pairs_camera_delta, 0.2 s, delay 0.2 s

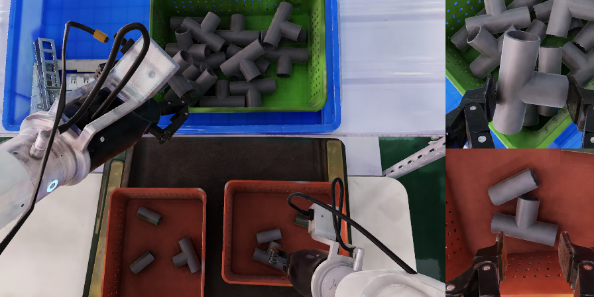R 127 207 713, -12 10 99, 97 24 9, 37. L -69 -101 535, 37 -45 81, 72 69 6, 52. Camera 896, -6 -27 -96

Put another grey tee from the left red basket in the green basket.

R: position x=-1 y=-3 z=+21 rotation rx=-0.4 ry=+1.4 rz=-0.8 grip=-1 | L: position x=+7 y=-19 z=+7 rotation rx=+1.5 ry=+2.0 rz=-4.3 grip=-41
